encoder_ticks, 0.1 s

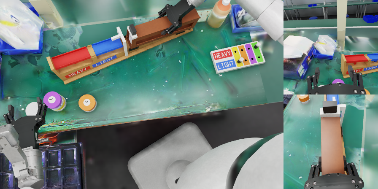R joints 57 41 -54 -58 24 10 75, 534 -177 121, 10 73 -67, 99 -15 -1, 47. L joints 7 20 -30 -124 -14 47 -37, 466 331 269, 93 -25 -26, -26 -97 -2, 71. Camera 192 124 948, 19 -12 -97, -53 -85 0
2695,2519,1431,1394,2316,2157,2900,47,2127,2275,1708,633,1885,2584,1623,71

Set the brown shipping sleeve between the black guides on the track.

2708,2499,1427,1431,2312,2141,2907,26,2127,2275,1708,633,1885,2584,1623,71
